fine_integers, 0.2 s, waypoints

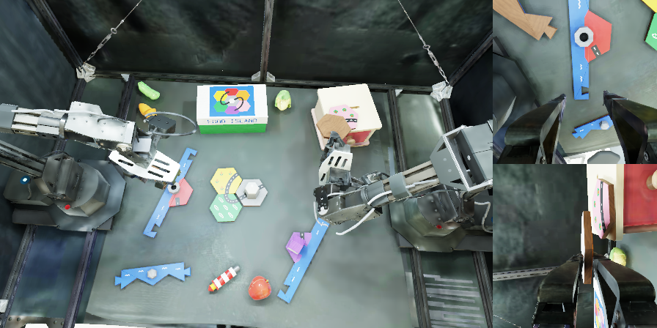R 150 -188 158, 98 -15 -15, -15 2 -99, 8. L 0 249 151, 0 0 -100, -31 -95 0, 39. Camera -271 19 890, 41 1 -91, 5 -100 1
15025,-18806,15776,-12343,14375,-12351,774,4,24851,15072,-31003,4891,-33,3933

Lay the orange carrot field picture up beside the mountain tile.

14340,-17618,16048,-12288,14233,-12291,0,-10,24826,15096,-30994,4881,-14,4024
